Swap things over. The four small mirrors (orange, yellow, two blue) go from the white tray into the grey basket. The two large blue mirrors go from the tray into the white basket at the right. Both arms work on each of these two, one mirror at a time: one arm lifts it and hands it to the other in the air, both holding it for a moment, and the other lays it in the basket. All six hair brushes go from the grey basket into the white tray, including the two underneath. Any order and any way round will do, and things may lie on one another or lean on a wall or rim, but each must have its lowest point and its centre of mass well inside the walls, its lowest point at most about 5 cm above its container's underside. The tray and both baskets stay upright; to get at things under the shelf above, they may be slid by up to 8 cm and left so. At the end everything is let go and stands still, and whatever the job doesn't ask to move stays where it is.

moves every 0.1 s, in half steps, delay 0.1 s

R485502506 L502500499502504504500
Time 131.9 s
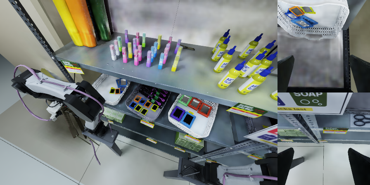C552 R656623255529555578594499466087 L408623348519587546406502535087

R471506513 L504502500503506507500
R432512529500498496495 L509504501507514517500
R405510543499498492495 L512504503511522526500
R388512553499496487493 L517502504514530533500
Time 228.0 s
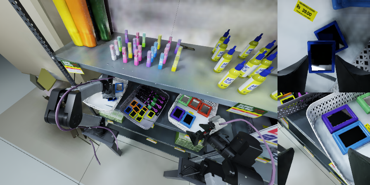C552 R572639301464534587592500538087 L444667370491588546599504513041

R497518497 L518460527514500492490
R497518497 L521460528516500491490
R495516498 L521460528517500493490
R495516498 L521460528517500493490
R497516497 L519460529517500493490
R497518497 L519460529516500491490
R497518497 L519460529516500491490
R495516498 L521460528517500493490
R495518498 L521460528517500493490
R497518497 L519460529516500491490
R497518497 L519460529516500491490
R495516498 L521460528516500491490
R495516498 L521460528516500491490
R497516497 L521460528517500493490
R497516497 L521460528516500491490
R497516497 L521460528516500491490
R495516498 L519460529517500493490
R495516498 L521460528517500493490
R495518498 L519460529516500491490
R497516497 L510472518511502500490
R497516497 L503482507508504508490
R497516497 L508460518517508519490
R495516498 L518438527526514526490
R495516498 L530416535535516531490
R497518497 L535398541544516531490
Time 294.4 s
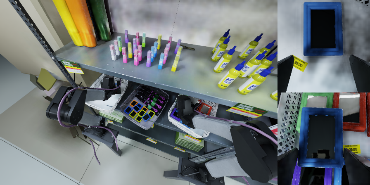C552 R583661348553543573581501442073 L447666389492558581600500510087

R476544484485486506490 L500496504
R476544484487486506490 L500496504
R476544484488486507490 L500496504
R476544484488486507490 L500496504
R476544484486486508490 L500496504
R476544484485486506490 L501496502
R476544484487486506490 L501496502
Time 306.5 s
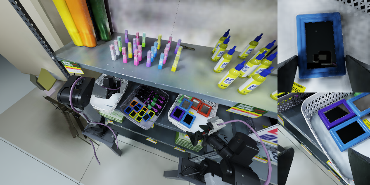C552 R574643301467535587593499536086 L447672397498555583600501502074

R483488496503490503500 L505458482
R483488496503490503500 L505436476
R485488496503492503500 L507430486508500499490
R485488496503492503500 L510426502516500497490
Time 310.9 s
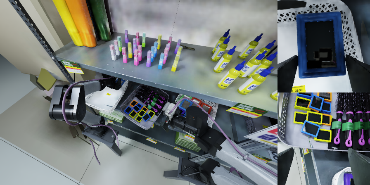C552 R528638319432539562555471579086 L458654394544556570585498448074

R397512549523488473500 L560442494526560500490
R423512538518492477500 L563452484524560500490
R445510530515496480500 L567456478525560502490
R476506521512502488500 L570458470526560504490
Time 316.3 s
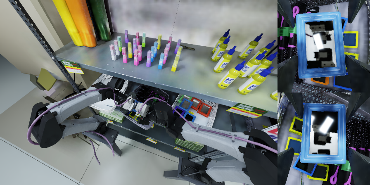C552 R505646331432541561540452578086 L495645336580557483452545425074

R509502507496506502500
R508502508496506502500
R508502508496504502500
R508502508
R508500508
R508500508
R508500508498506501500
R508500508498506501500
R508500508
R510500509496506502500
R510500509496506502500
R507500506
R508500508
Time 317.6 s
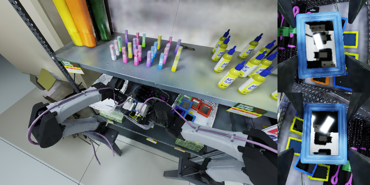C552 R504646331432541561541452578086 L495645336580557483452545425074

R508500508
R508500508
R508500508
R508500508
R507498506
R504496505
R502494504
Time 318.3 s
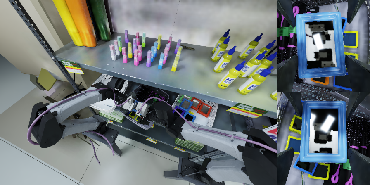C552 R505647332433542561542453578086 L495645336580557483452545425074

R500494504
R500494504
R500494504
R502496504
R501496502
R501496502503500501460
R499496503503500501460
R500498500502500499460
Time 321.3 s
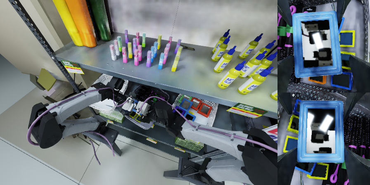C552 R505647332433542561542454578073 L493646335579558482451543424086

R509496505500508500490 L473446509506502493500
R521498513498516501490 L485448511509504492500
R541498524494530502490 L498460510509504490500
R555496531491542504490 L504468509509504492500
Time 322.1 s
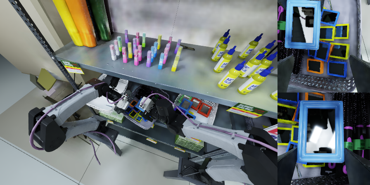C552 R515650337448549570558460571073 L487641335579559481450542424087

R572476536493560514490 L513488520506500498487
R572476536495560513490 L520496531509500501487
R573478534497560512490 L530506544515500504472
R575482533497560512490 L533518551516498511479
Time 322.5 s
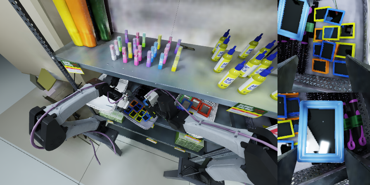C552 R526650342467553578577467555073 L490641338580558483450547427070

R577486528499560513490 L534522553515494515471
R578490525499560513490 L534524553516490517482
R580492520501560513490 L537520551519486518485
R580492520504560514490 L538518553521484517494
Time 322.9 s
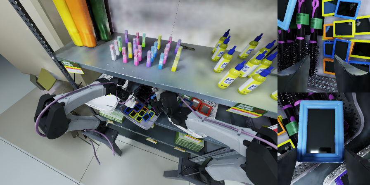C552 R537649346487555582590472533073 L497646345576564488447550432036

R584490514508560514490 L544526557523482518500
R588490508511560515490 L552530565526480519500
R591492500513558514490 L559538566531476521500
R595494488515556515490 L562542569536472524500
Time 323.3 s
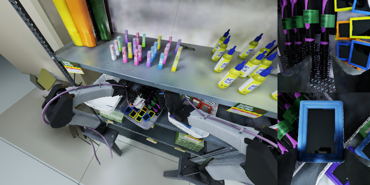C552 R549648349506553584597478507073 L506653352571570499445555438032

R596502476515556515490 L554538564535472520500
R597508467518556516490 L539536561531472517500
R592520465516556517490 L525522552523476512500
R588530462513558516490 L516512543517482508500
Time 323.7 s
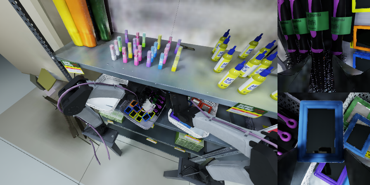C552 R562648348524549584597487480073 L515662358563576516443559443032

R580540463511556515490 L512496534512486502500
R574548464509556516490 L513484525508490499500
R564554472507546512490 L512482519506492498500
R554562479506538508490 L513482516505494496500
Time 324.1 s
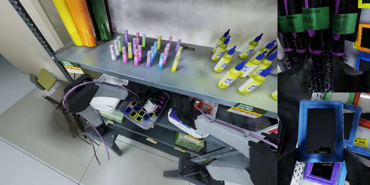C552 R572653345539549578590496457073 L515665361560577522443560443032

R544566485502526504490 L513484514503494497500
R537564490500518500490 L513484514503494497500
R530550489498512496490 L513484514503494497500
R524542485496508495490 L513484514503494497500
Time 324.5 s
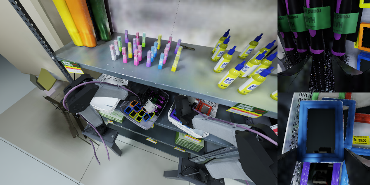C552 R577661346546549575585502447073 L515665361560577522444560443032

R518530481496506495490 L513484514503494497500
R517524479496506495490 L513484514503494497500
R515520478496504495490 L509486511503496497500
R515518478496504495490 L505492507
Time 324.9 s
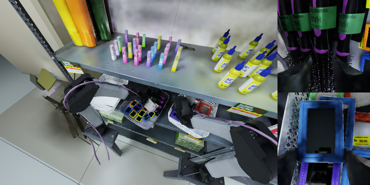C552 R578663347546549574584502446073 L516663362560576524445561443032

R515520478496504495490 L503496503
R515518478496504495490 L503498501
R515518478496504495490 L503498501
R515518478496504495490 L503498501
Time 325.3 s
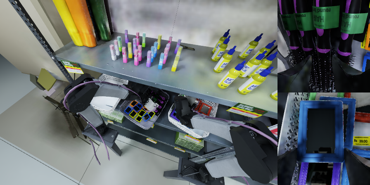C552 R578663347546548574584502446073 L517663363560576524446561442032

R515518478496504495490
R515518478496504495490
R515518478496506495490
R515518478496504495490
R513514484496504495490
R512510486496504495490
R512510486497504497490
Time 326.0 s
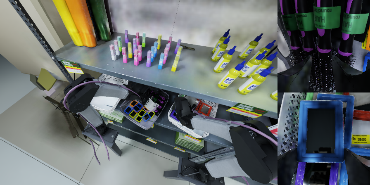C552 R578664346547549574584502446073 L517663363560576525446562443032

R512510486498504496490
R510510487498504496490
R510510487496504495490
R510510487496504495490
R510508487498504496490
R510506487
R510506487
R510506487
R510508487
R510508487
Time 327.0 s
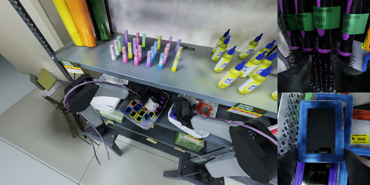C552 R578665346547549573584501446073 L517663363560576525446562443032

R507504491
R508502492
R508502492
R508502492498504496515
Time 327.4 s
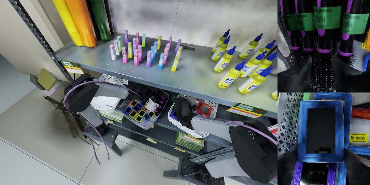C552 R579665345547550573584501446073 L517663363560576525446562443032

R508502492498504496515
R506502493499504498513
R504502494
R504502494
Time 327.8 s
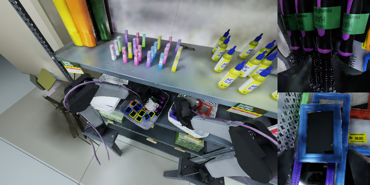C552 R579665345548549573584500445086 L517663363560576525446562443032

R504502494
R504502494
R502502495
R496490495500500500500
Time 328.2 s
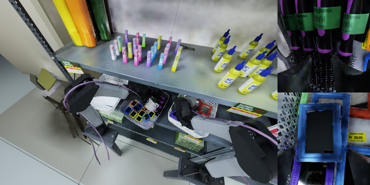C552 R579665345548550572583500445086 L517663363560576525446562443032

R489478496501498502500
R484456487503492503500
R478432483509488505500
R477432477511474506500
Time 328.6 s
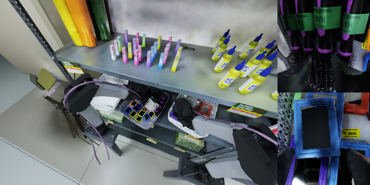C552 R580664341549551571583497444086 L517663363560576525446562443032

R479452472508460508500
R487478460502450504500
R489492459500444500500
R487494460502440499500
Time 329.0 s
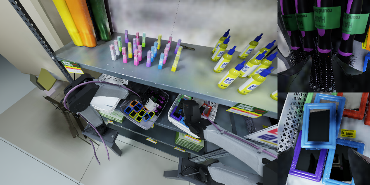C552 R579655336536548580590505457086 L517663363560576525446562443032

R483494460501436497500
R478488455506434498500
R473484453507432497500
R467478443507430497500
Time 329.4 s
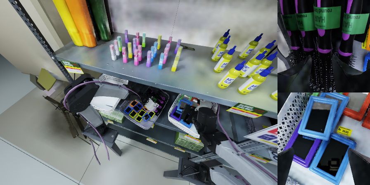C552 R582652329516545588598506479086 L517663363560576525446562443032

R462472436509430496500
R451464425514428496500
R446460419515428496500
R437462414517428495500
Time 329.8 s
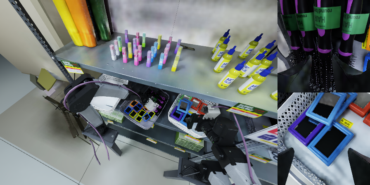C552 R582648316494542590600506504086 L517663363560576525446562443032

R431458414519430494500
R434450437524438494500
R441442460528448494500
R455450480524460494500
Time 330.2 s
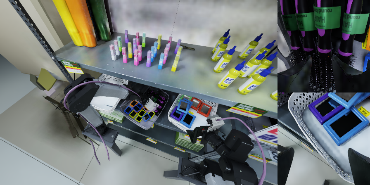C552 R576647302474541587596505526086 L517663363560576525446562443032

R466460491518472497500
R477468497514480496500
R484472498512486497500
R486474497512488497500
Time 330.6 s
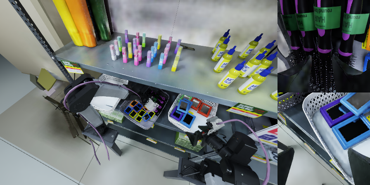C552 R573644301466537586593503536086 L517663363560576525446562443032

R487474499510490498500
R487476499510490498500
R488476498508490499500
R488476498508492499500
R488476498508492499500
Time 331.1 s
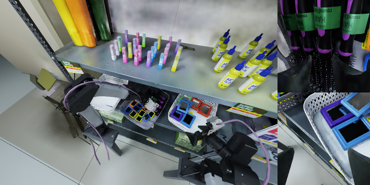C552 R573644301465537586593502537086 L517663363560576525446562443032

R488476498508492499500
R489476500508492499500
R489476500510492498500
R488476498508492499500
R488476498508492499500
R488476498508492499500
R489476500508492499500
R489476500508492499500
R489480500508492499500
R489484500506492499500
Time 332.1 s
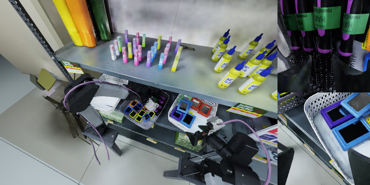C552 R573643301465536586593502537086 L517663363560576525446562443032

R491484499506492499500
R491484499506492499500
R491484499506492499500
R491484499506494499500
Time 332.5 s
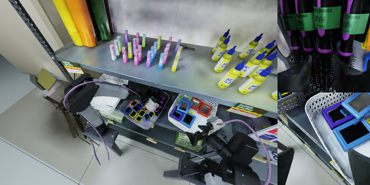C552 R572643301464536586592502538086 L517663363560576525446562443032

R493486499506494498500
R494486501506494498500
R494486501506494498500
R494486501506494498500 L504506500500496500500
R494486501506494499500 L506510499501492502500
R494486501506496499500 L511524504499492503500
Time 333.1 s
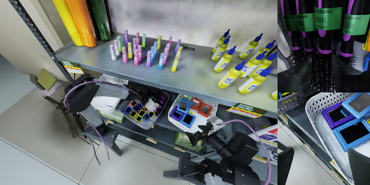C552 R572643301463535586592502539086 L518663363560576525446562443032

R494486501504496500500 L513532510501492502500
R494488501 L509530511500494500500
R496488500 L504524509
R496490502 L501512506498500501500
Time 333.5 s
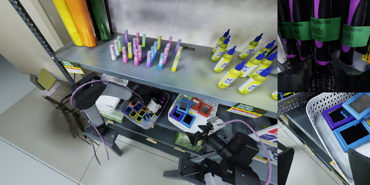C552 R572643301463535586592501539086 L520667364560576527448562442032

R496490500 L497508503
R496490500 L498504501
R496490500
R496490500
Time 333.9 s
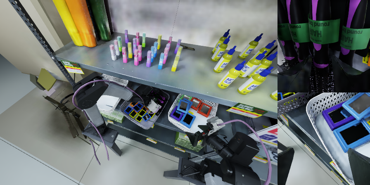C552 R572643301463535586592501539086 L521668364559576527447562441032

R496490500
R494490501
R494490501
R496490500
R496490502
R496490500
R496490500
R496490502
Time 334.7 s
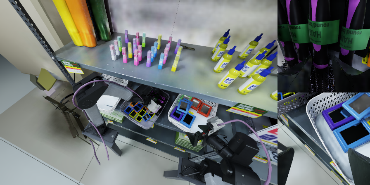C552 R572643301463535586592501539086 L521669364560576526447562442032

R496490502
R496490502
R496490502
R496490502
R496490500
R496492500
R497496499
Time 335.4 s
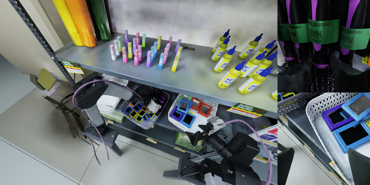C552 R572642301463534586592500539086 L521669364560576526447562442032

R497498499
R496498500
R496498500
hold
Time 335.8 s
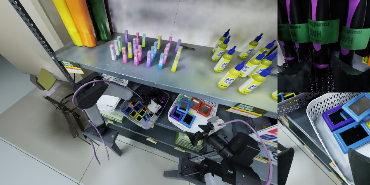C552 R572641301463534586592500539086 L521669364560576526447562442032

L500500500500502500469
L500500500500502500469
L500500500500502500475
L500500500500500500475
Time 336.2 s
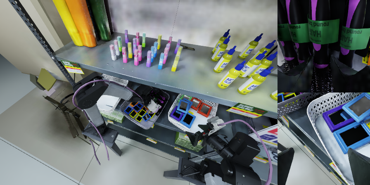C552 R572641301462534586592500540086 L521669364560576526447562442026

L500500500500500500475
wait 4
L498490496
L495482493
L489456485503500497490
L482430479508500492490
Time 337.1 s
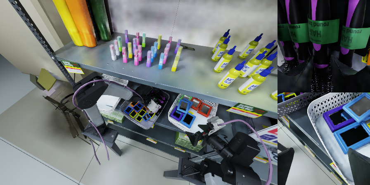C552 R572641301462534586592501540086 L520668364559577525446560441026

L482408477514498487490
L479402476517498484490
L479430476512498488490
L478458479510496493490
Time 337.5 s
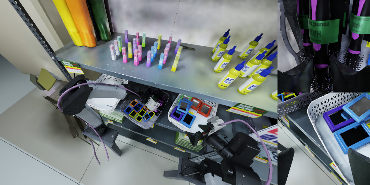C552 R572641301462534586592501540086 L518654361564571529450567445026

L479490483504496500490
L481506486
L483508490
L484506489
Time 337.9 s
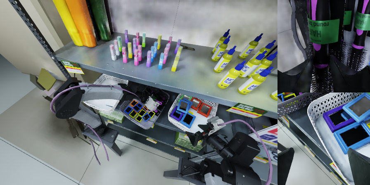C552 R572641301462534586592501540086 L517650360566569530451569447026

L484506489
L484506489
L485506491
L487506490
L485506491
L484506489
L486506488
L487506490
L487506490
L487506490
L487506490
L487506490
L487506490
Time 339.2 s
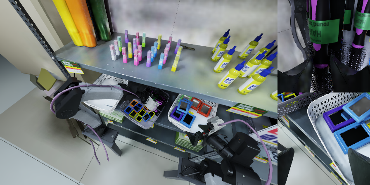C552 R572641301462534586592501540086 L517650360565570531451569447026

L490502491
L494498496
L497498499
hold
